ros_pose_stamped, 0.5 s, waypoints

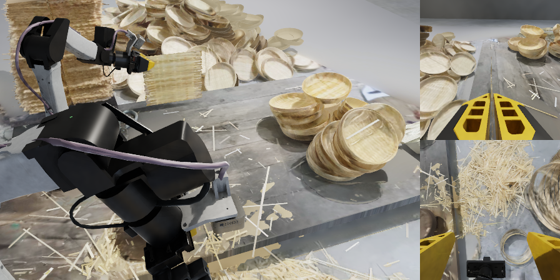R 273 -352 303, 47 2 -88, -1 -100 -3, 94. L 314 606 195, 96 8 -27, 9 -100 2, 2. Camera 210 -687 738, 20 80 -57, 97 -24 0
right_pose: {position: {x: 0.2735, y: -0.3521, z: 0.3034}, orientation: {x: -0.971, y: 0.009, z: -0.240, w: 0.011}}
right_gripper: {position: 0.0940}
left_pose: {position: {x: 0.3137, y: 0.6060, z: 0.1949}, orientation: {x: -0.797, y: -0.040, z: -0.603, w: 0.020}}
left_gripper: {position: 0.0023}

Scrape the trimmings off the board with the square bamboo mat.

left_pose: {position: {x: 0.3146, y: 0.5729, z: 0.1427}, orientation: {x: -0.817, y: -0.058, z: -0.573, w: 0.021}}
left_gripper: {position: 0.0000}
